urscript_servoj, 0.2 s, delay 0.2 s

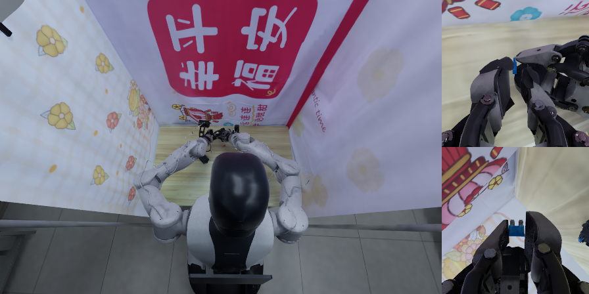R joints -18 -72 2 -62 97 15 -4, 586 69 127, 53 66 -53, -67 -6 -74, 16. L joints 34 -53 -22 -92 8 31 -21, 566 91 156, 71 -36 -60, -22 -93 29, 8. Camera -7 28 1303, 38 1 -92, 1 -100 -1
servoj([-0.3224, -1.2625, 0.0281, -1.0879, 1.6950, 0.2630, -0.0772]) # right
rq_move(220) # right
servoj([0.5957, -0.9300, -0.3897, -1.6021, 0.1453, 0.5421, -0.3656]) # left
rq_move(239) # left

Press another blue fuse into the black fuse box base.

servoj([-0.3211, -1.2605, 0.0307, -1.0900, 1.6939, 0.2659, -0.0772]) # right
rq_move(236) # right
servoj([0.5863, -0.9541, -0.3906, -1.5584, 0.1330, 0.5248, -0.3840]) # left
rq_move(241) # left
